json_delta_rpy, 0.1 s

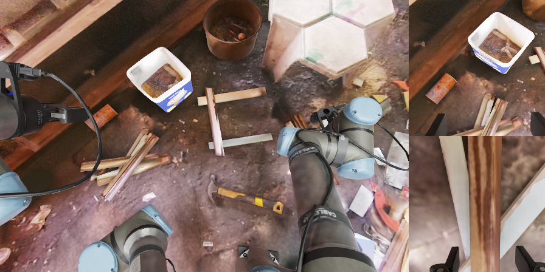R 434 -421 59, -7 -6 -100, 44 -90 2, 63. L 374 294 421, 47 -2 -88, -1 -100 2, 87. Camera 204 -85 914, 27 10 -96, 13 -99 -7

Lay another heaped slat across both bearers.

{"right": {"position": {"x": -0.6, "y": -0.2, "z": -3.7}, "rotation": {"roll": -0.5, "pitch": -0.1, "yaw": -0.1}, "grip": 0.71}}
